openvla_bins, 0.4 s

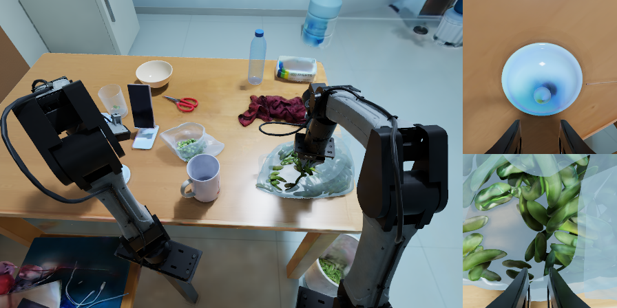R 217 26 750, -1 59 81, 98 15 -10, 17. L -367 20 741, 0 60 80, 70 57 -43, 31. Camera 698, 0 -60 -80

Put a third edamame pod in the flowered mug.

129 139 143 130 123 124 41 128 128 128 128 128 128 83
